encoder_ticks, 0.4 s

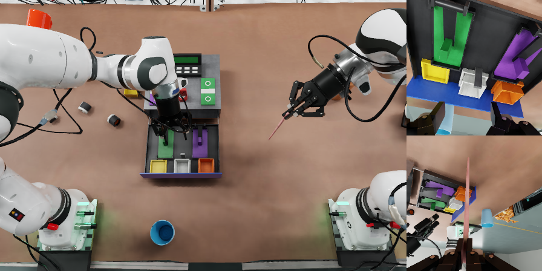R joints -3 -31 21 -152 61 96 52, 237 -221 319, -38 68 -63, -87 -50 -1, 7. L joints -33 14 -13 -128 -30 115 -43, 223 127 143, -59 -12 -80, 26 -96 -5, 66. Camera -99 22 1033, 36 1 -93, 0 -100 -1
2019,1701,2286,320,2738,3146,2637,7,1669,2209,1903,596,1704,3359,1556,66

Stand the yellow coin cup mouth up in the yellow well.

2019,1701,2286,320,2738,3146,2637,0,1705,2128,1943,557,1684,3355,1477,74
